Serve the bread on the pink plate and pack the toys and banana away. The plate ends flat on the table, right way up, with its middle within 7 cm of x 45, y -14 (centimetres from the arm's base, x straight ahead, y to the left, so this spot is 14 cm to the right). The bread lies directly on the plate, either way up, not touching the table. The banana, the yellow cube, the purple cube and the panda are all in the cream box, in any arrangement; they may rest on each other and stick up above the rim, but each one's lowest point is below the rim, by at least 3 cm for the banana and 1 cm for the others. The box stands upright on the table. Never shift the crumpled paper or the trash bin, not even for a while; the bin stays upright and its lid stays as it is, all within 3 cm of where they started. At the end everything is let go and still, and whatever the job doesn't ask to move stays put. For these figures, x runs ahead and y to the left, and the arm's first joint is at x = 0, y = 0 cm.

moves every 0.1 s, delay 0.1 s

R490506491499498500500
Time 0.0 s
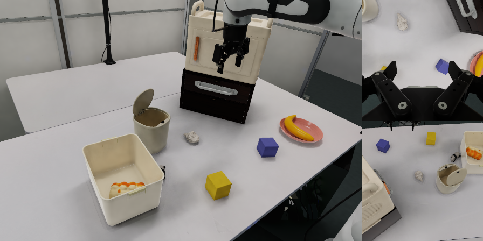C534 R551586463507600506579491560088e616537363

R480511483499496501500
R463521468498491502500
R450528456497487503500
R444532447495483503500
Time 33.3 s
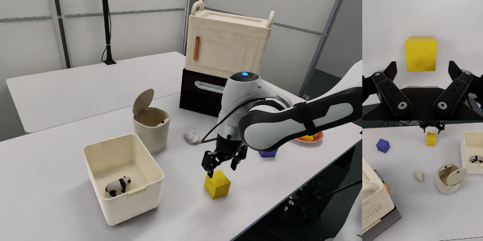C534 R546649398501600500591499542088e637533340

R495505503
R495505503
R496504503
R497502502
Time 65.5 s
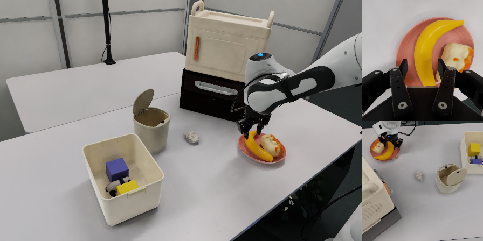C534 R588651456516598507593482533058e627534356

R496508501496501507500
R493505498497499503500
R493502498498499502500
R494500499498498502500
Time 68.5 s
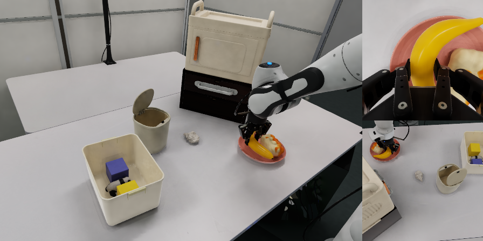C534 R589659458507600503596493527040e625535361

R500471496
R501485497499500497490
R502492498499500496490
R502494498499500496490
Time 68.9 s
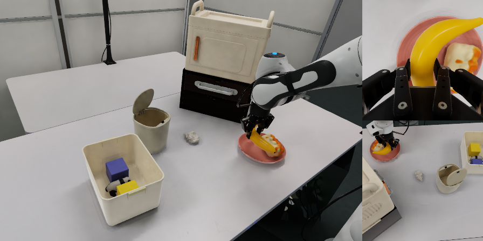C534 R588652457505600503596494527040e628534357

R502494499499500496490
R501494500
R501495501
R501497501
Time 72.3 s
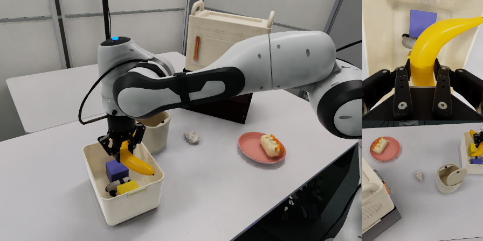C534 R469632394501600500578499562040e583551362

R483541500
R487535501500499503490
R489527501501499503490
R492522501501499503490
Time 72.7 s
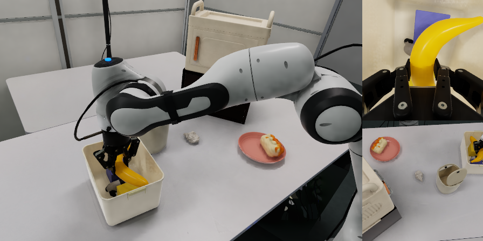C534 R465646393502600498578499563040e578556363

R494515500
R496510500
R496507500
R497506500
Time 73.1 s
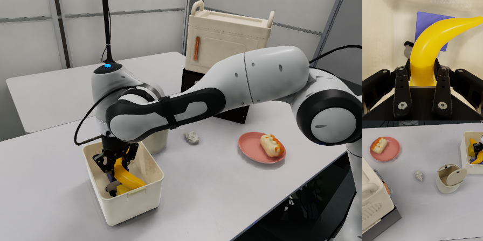C534 R464649393502600498578499563040e577557364

R497506500
R497506500
R498506499501499501516
R499504500500499501516
R500502500500499500516
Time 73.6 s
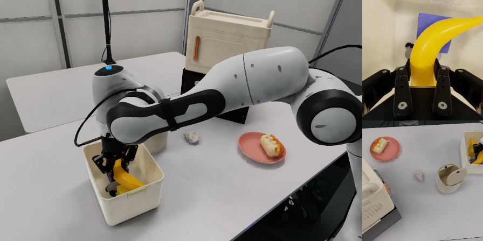C534 R464650393501600499578500563040e577557364

R500501500500499500511
hold
hold
hold
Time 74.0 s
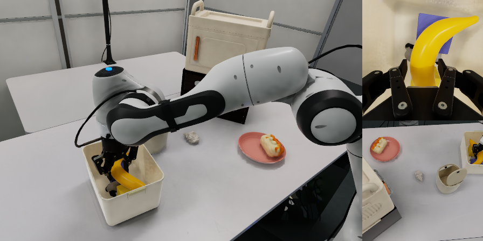C534 R464651393500600499578500563056e577557364

R500487500
R500474500
R500452500500500500510
R502432499499500499510
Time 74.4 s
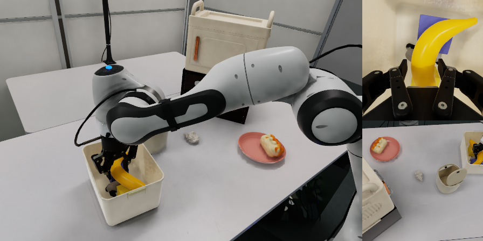C534 R463648393499600500577501564056e577557363

R503426498499500499526
R503427497499500499517
R502443496498500499521
R501457496498500498509
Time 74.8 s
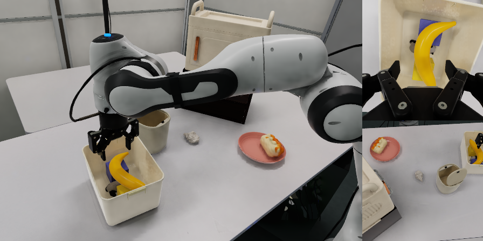C534 R463628394499600501577500564081e580554362

R500476497497500498505
R500488497497500498500
R499495498497501498500
R499498497497501498500
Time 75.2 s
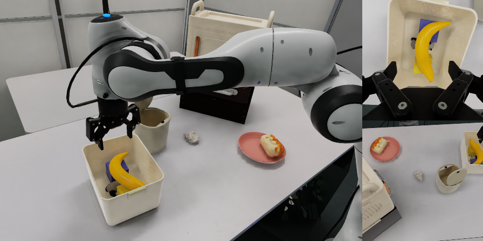C534 R464620394499600502577500564088e580553361

R499498497497501498500
R498498498497501499500
R497498498
R497499499
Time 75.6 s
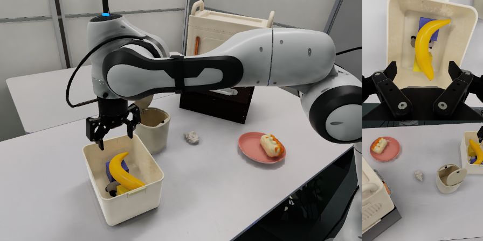C534 R464620393500600500577500564088e580554361

hold
hold
hold
hold
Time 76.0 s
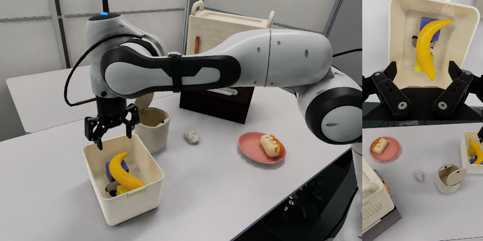C534 R463620393500600499577501563088e579555362

hold
hold
hold
hold
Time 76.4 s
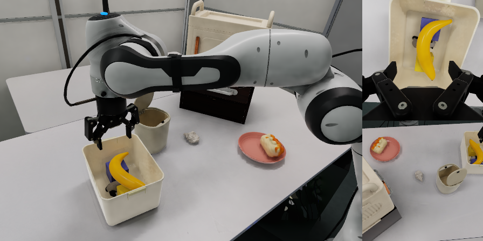C534 R463620393500600499577501563088e579555362

hold
hold
hold
hold
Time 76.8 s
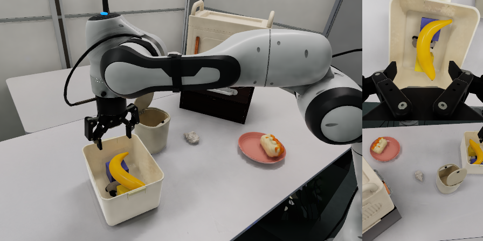C534 R463620393500600499577501563088e579555362

hold
hold
hold
hold
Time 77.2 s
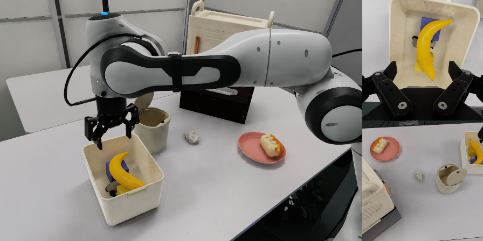C534 R463620393500600499577501563088e579555362

done
